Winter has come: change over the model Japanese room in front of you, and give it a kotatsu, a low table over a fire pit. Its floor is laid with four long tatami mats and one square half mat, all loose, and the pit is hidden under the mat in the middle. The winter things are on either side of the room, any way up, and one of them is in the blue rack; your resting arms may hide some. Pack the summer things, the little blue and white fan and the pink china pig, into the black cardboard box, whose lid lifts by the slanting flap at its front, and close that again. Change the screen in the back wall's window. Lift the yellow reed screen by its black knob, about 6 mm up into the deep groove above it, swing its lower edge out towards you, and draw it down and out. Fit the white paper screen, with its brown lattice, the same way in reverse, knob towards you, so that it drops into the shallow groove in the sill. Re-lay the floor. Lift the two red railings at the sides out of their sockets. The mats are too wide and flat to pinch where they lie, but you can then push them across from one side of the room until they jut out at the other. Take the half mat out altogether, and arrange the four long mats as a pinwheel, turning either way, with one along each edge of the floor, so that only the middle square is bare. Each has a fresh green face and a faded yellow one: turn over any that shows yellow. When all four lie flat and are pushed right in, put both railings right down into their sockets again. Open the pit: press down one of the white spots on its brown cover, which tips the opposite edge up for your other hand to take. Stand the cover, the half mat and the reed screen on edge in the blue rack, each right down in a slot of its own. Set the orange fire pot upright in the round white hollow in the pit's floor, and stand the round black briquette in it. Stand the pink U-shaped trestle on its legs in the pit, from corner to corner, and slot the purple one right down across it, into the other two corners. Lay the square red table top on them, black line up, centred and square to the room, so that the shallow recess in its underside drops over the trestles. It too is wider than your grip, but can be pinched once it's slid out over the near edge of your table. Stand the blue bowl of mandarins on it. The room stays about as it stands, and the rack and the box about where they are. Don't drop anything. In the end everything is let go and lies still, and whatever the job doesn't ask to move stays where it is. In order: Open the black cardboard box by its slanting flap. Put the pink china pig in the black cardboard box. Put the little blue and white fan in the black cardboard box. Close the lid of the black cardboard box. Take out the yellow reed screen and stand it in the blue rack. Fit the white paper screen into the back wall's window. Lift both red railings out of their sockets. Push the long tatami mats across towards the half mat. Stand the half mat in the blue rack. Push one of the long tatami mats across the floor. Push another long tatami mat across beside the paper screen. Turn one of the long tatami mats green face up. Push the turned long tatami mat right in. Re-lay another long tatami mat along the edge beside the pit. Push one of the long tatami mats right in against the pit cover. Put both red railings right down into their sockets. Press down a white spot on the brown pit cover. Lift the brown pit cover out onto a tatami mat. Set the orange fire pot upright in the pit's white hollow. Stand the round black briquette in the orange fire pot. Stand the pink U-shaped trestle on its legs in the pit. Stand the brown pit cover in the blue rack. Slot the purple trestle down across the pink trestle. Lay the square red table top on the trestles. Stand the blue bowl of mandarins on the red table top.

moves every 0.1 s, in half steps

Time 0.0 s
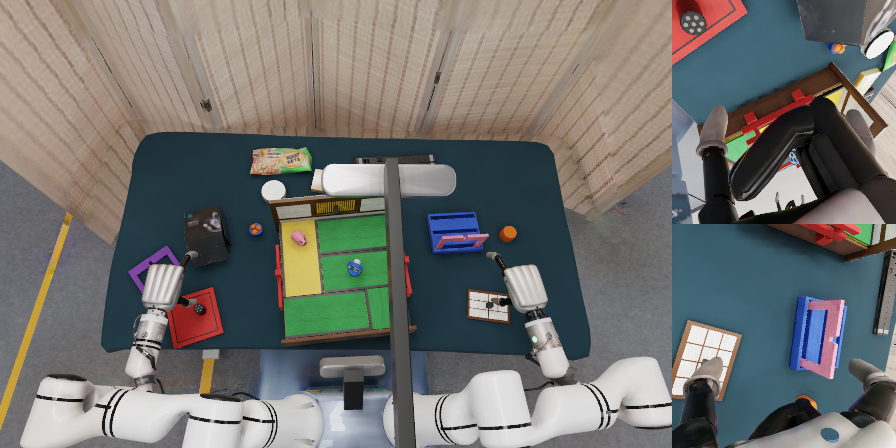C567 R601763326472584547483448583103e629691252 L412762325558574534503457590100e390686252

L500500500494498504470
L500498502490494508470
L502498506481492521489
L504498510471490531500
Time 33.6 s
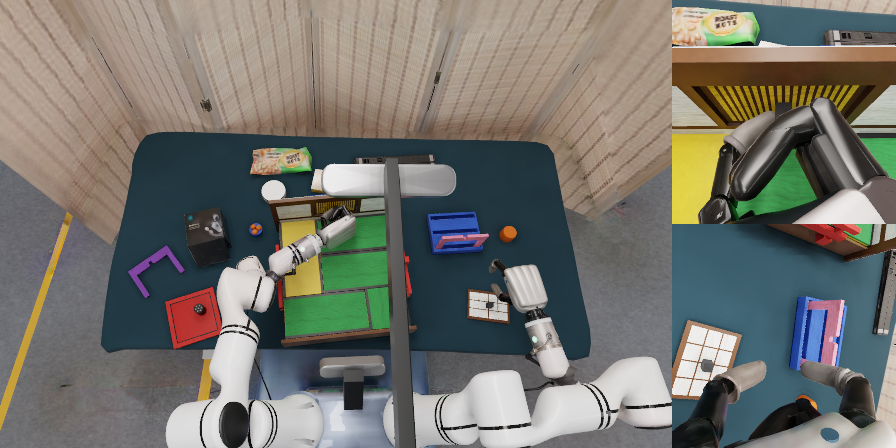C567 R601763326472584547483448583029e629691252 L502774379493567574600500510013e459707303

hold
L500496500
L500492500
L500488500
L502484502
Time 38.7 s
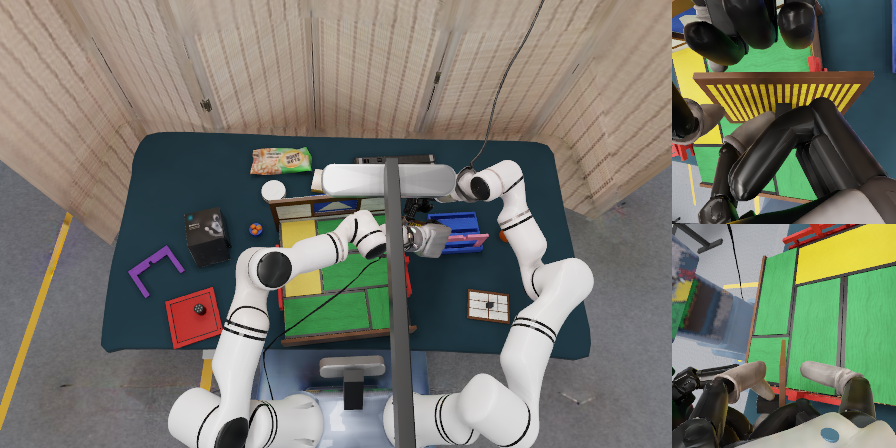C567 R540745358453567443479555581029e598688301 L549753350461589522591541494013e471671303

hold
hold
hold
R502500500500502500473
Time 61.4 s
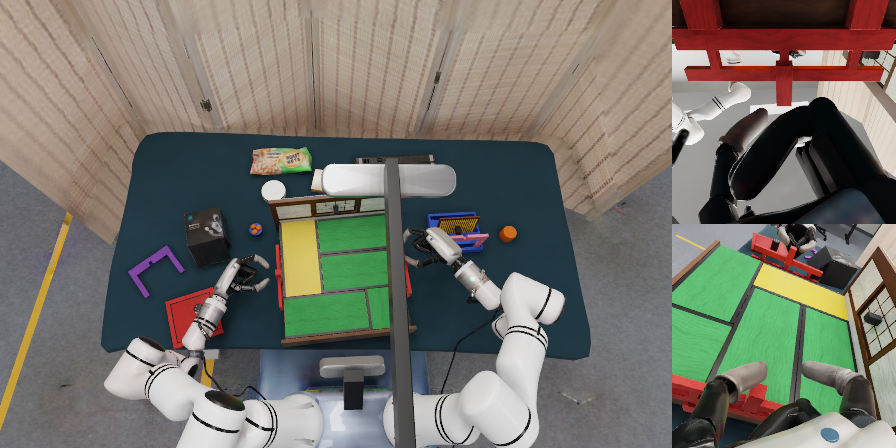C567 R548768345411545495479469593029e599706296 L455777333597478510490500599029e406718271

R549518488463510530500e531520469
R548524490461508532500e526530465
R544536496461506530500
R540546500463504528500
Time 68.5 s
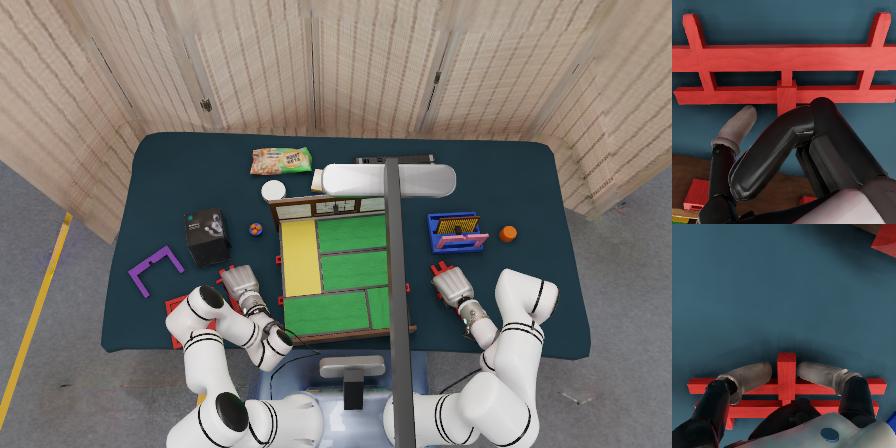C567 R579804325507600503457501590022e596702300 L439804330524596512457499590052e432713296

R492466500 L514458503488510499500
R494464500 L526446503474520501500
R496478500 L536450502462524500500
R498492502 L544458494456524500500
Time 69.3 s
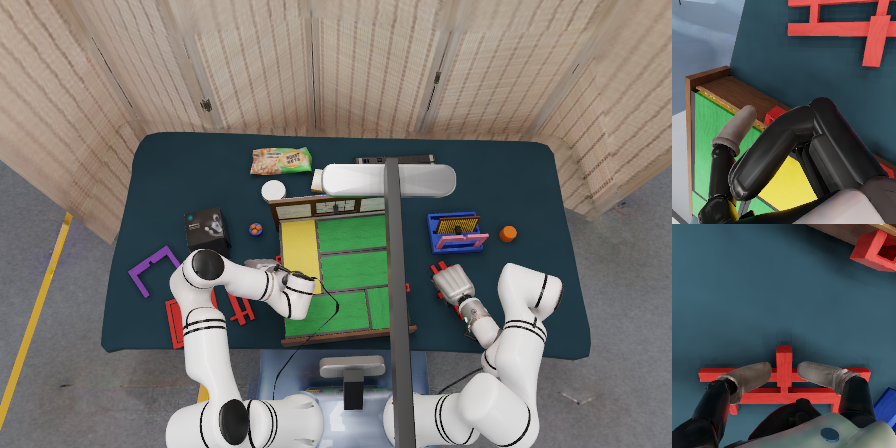C567 R577799325507600503456500590022e596698301 L457787321524589462458545579052e441686306

L549470440488448509500
L543472442495446512500
L537476438499448512500
L533480435501448512500
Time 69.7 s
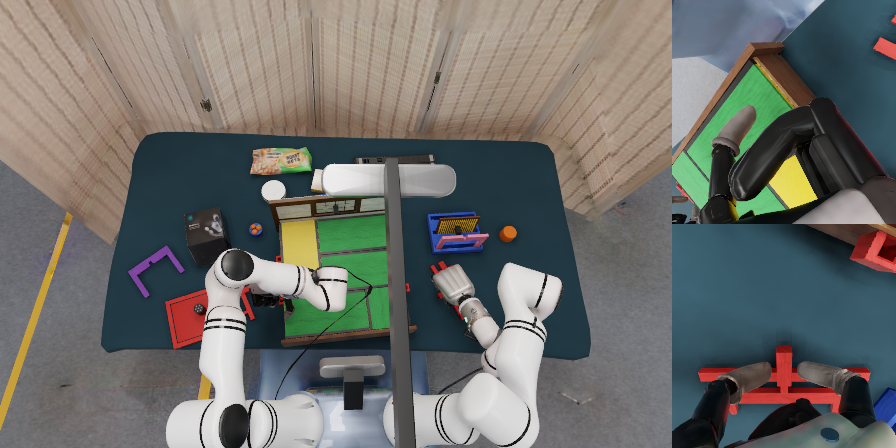C567 R577799325507600503456500590022e595698301 L466782308532590472427543554052e454689307

L526506451502464510500
L523532467502478506500
L529526485500490502500
L532508497
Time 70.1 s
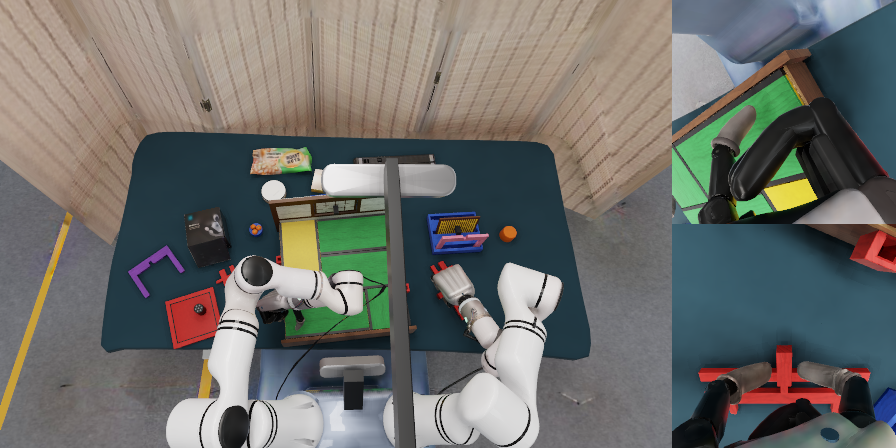C567 R577799325507600503456500590022e595698301 L472785303533591477419540543052e461695306

L540500504
L542498502
L536498502
L530498503
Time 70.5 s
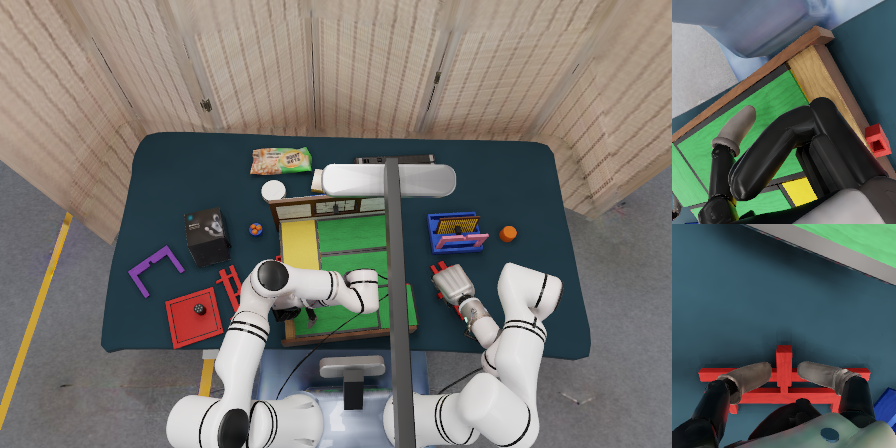C567 R577799325507600503456500590022e595698301 L479785304533592477419540543052e468696304

L516498501
L506500498
hold
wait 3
R500496498496506504500 L490490500
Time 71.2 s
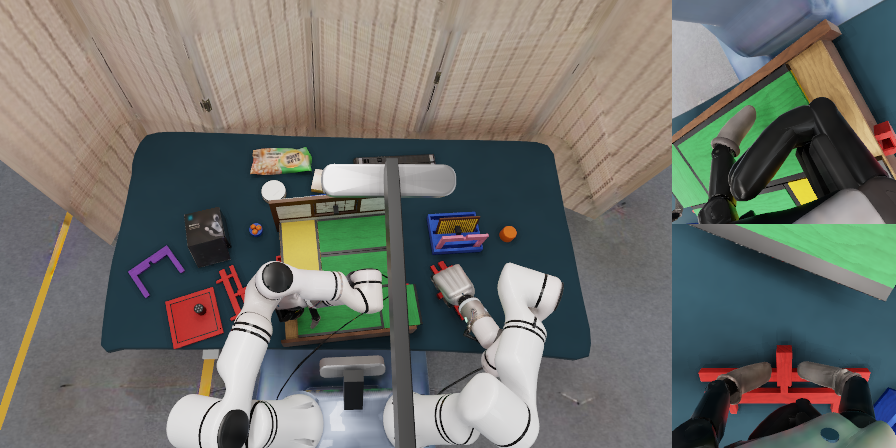C567 R578799325507600502457501590022e595697301 L480785304533592477419540543052e469695304

R498492496490510506500 L480484497
R492480498479520513500 L460460506502502492500
R488472495473530521500 L445438516507506482500
R490468498469534523500 L422438533513510469500
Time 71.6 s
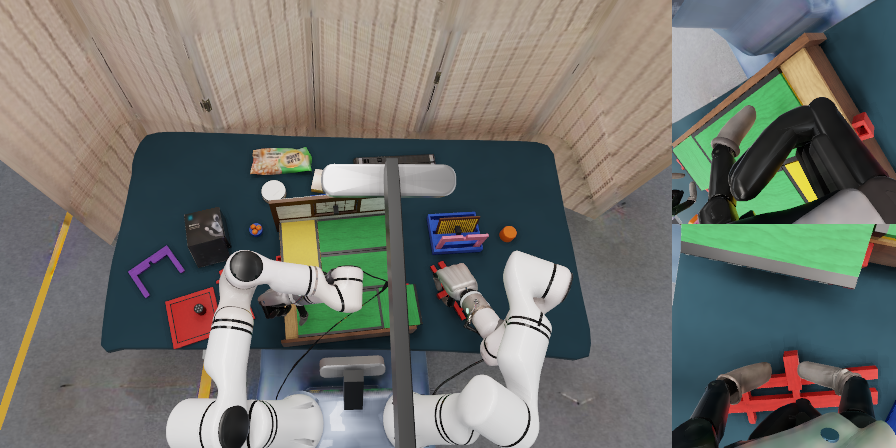C567 R576795324496599489470510595022e595688303 L474778304538590478423544546052e458690307

R488470495465536522500 L408450542518514459500
R488470497465536522500 L408460540518512459500e304430441
R486474495465536522500 L418466536516510463500e330438414
R488478493465536522500 L443476526511506474500
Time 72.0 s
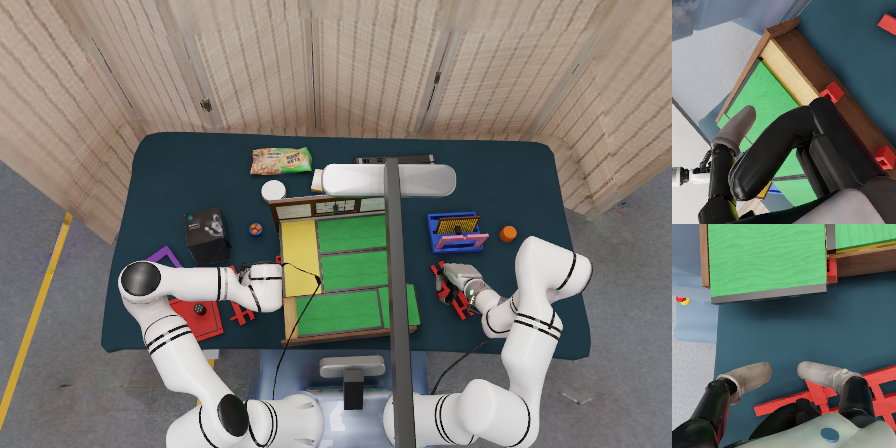C567 R573789322469589466496535594022e593669302 L456769313562576482446558560052e418676296

R486480497467536523500 L461484516507500486500
R488484495465536522500 L486492505502500492500
R488486493465536522500 L494498502
R490490490465534522500
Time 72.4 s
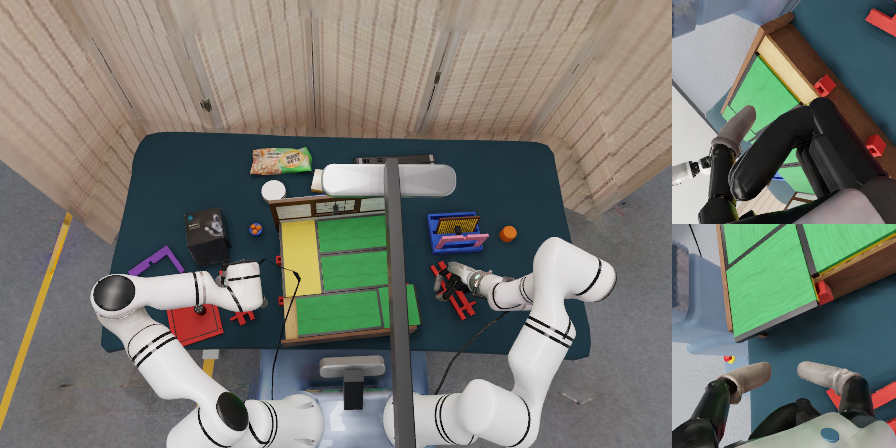C567 R570785321444571457512558581022e597662297 L453767314566574483448560561052e411673290

R491494488465536524500
R493498488465536524500
R493500488463536524500
R491504488463540524500
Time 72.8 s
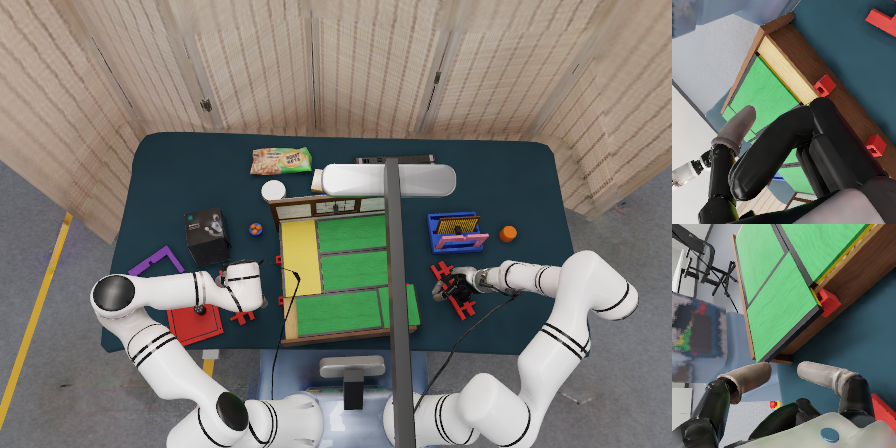C567 R568785319422548460519579558022e607667292 L453767314566574483448560561052e411673290

R489506485463540524500
R489510485463538526500
R486512489465538526500
R485516487463540526500
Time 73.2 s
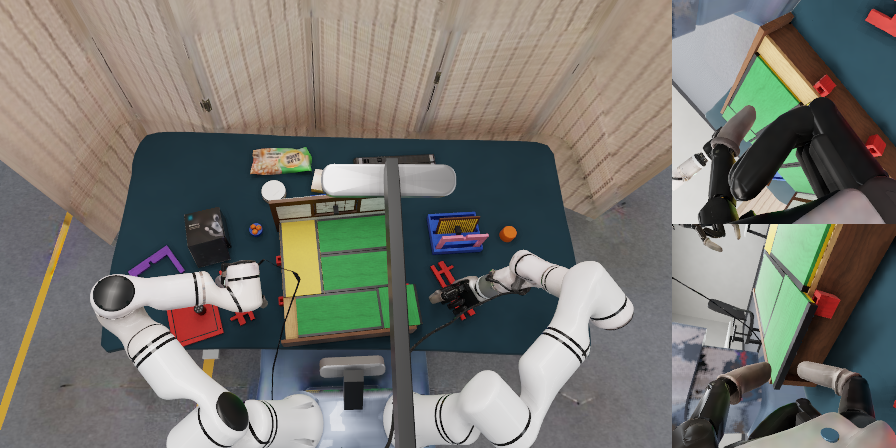C567 R566787317406524475516594530022e611677290 L453767314566574483448560561052e411673290

R484518489463540526500
R482518491465536526500
R480518493469534525500
R484514497477526519500
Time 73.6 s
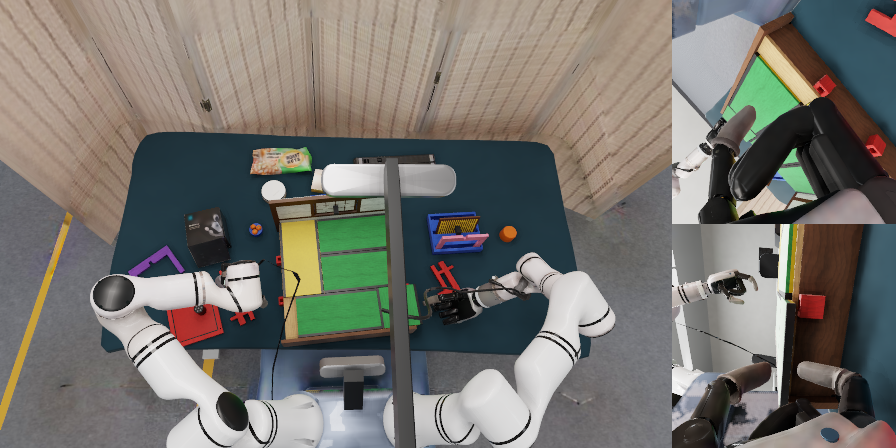C567 R563790316400504497504600505023e612690290 L453767314566574483448560561052e411673290

R490510498485516511500
R494506500494508506500
hold
hold
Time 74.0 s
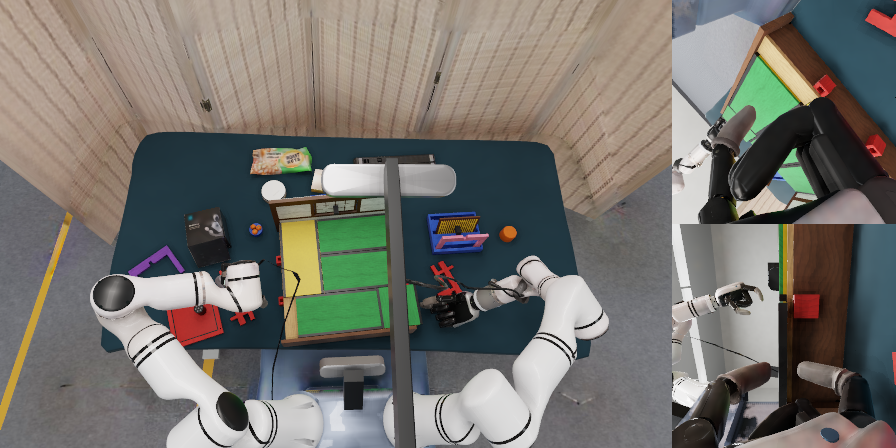C567 R562791316400500502500600500023e612694289 L453767314566574483448560561053e411673290

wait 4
R494500500
R486500499
R472498497
R464498498
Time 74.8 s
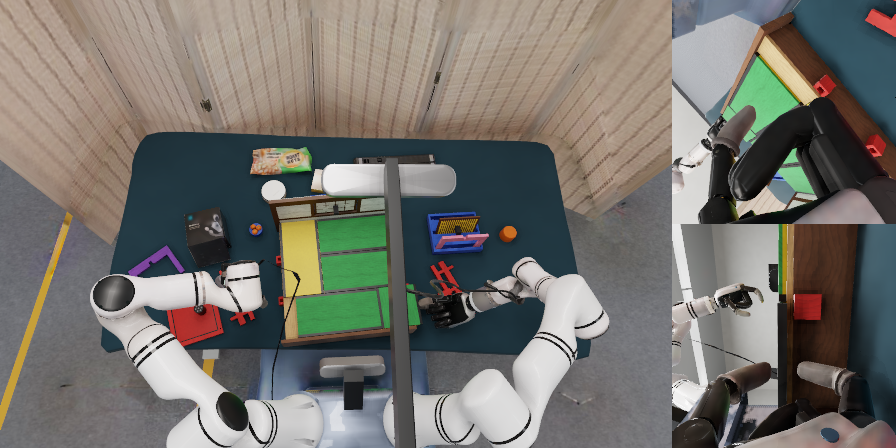C567 R558791315400500502500600500023e612693289 L453767314566574483448560561053e411673290

R472500499
R482500499
R492500500
hold
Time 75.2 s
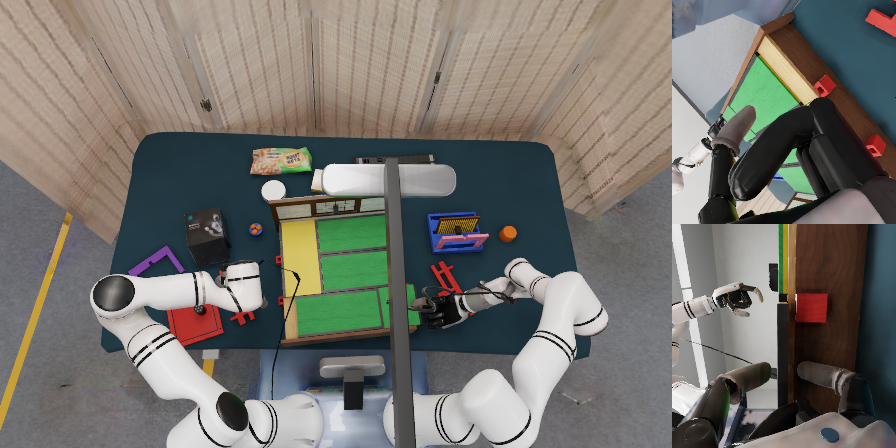C567 R554791315400500502500600500023e611693290 L453767314566574483448560561053e411673290

hold
hold
R502500500500500500474
R500500500500500500474
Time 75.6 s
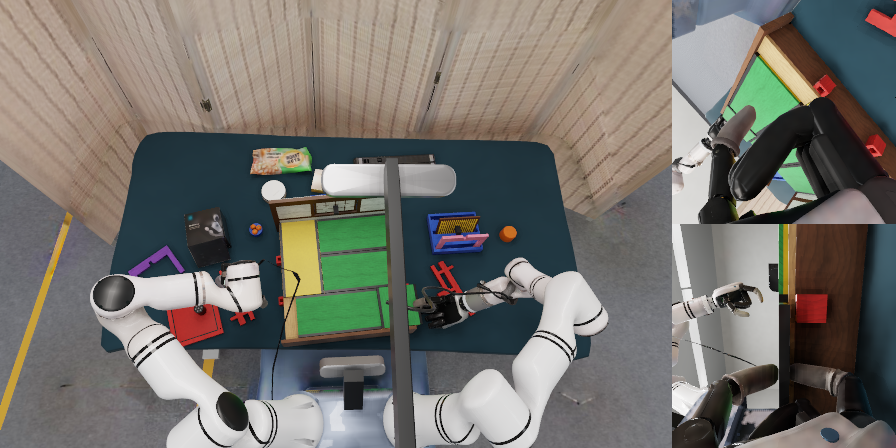C567 R554791315400500502500600500008e611692290 L453767314566574483448560561053e411673290

hold
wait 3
R500486500
R500472500
R507444528507494488498
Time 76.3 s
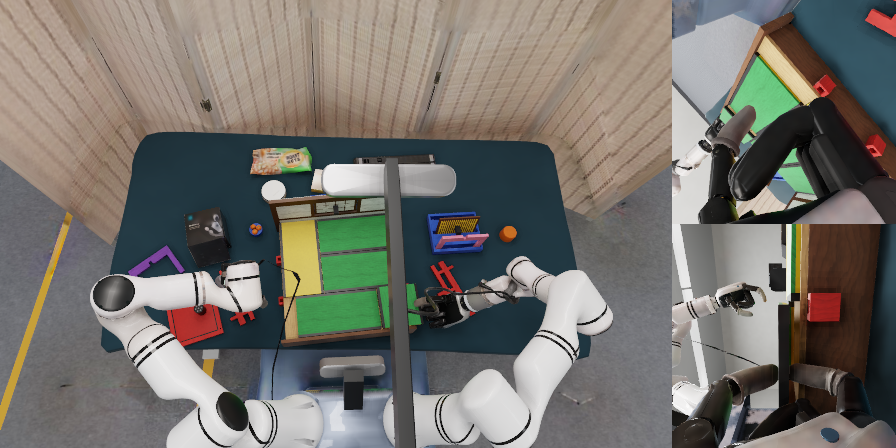C567 R554789315400500502500600500007e612690290 L453767314566574483448560561053e411673290

R512422555511490476498
R525422573523480467498
R535436570530470463498
R541452562534464465498
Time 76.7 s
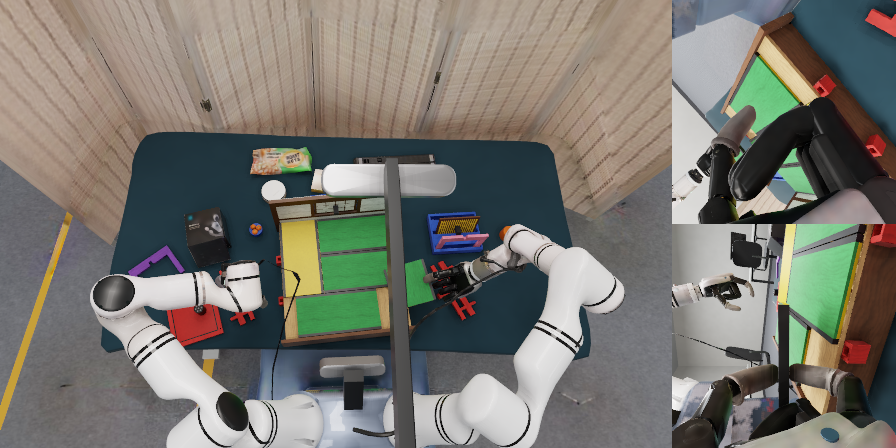C567 R560773329404525488523596519007e604668295 L453767314566574483448560561053e411673290

R542464550533460469498
R542472542533458475498
R540474544535458478498
R536472548537460482498
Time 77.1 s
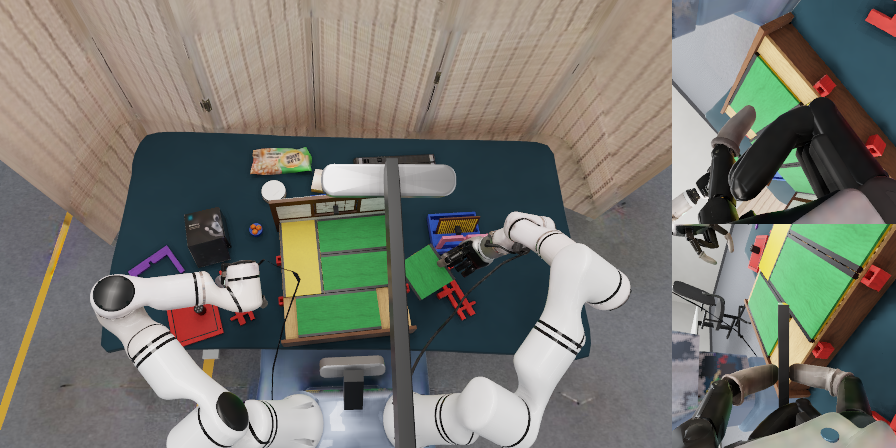C567 R569767338418547469528582550007e601659293 L453767314566574483448560561053e411673290

R530470549539460484498
R530466555541462484498
R529464559541462484498
R525462571541466486498
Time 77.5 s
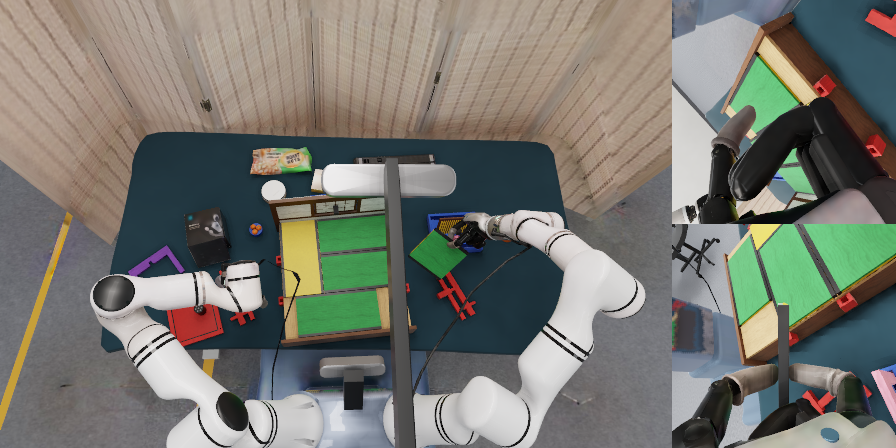C567 R575761349435567463517560578007e603656290 L453767314566574483448560561053e411673290

R523462575541466486498
R524462585545468482498
R524462591545472482498
R526476593543474476498
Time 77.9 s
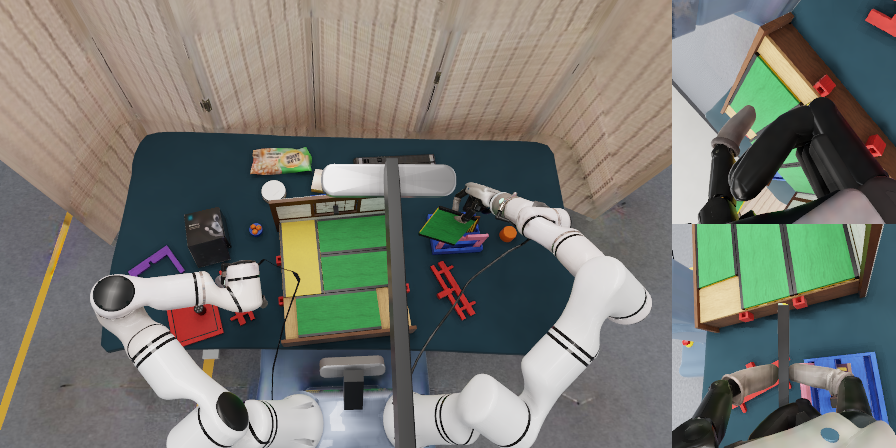C567 R580753367455585473502531595007e605658289 L453767314566574483448560561053e411673290

R528490593543476474498
R533526580540480466498e476526535
R543556572538488460498
R540584542526492461498
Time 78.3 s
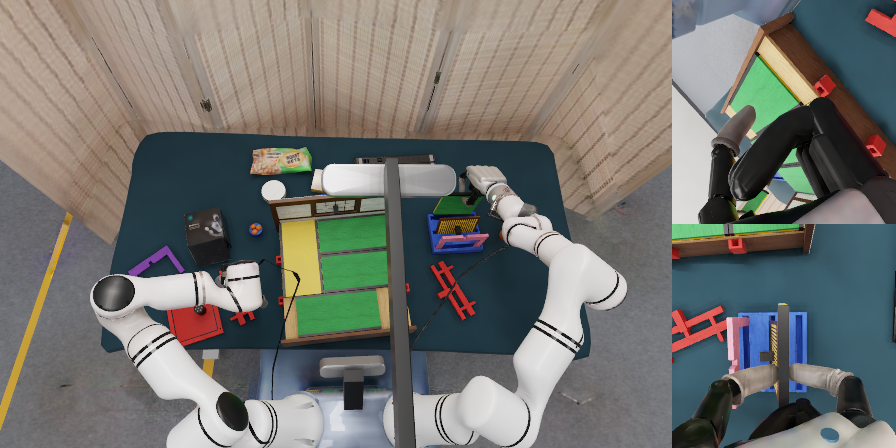C567 R587759381478597492495507600007e601663295 L453767314566574483448560561053e411673290

R535594522517496467498e417554566
R522574507509502482498e442548545
R502542504502498492498
R500514508
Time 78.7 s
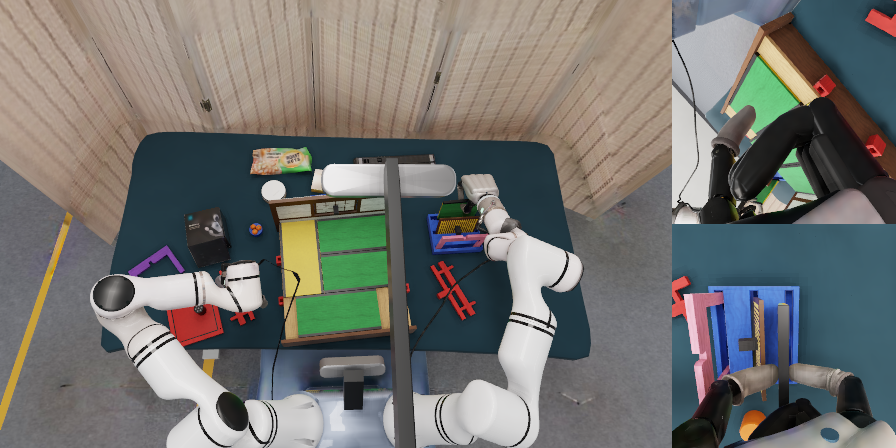C567 R591774384493600499494500600008e591672304 L453767314566574483448560561053e411673290

R504506502
hold
hold
hold
R502504502500498504498
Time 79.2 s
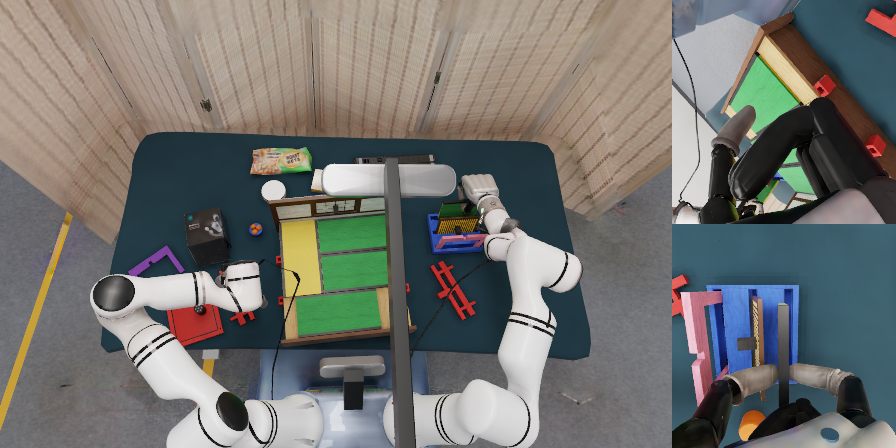C567 R591774384492600499493500600008e591673304 L453767314566574483448560561053e411673290

R500506502500494506498
R504512502
R504512506
R500512506
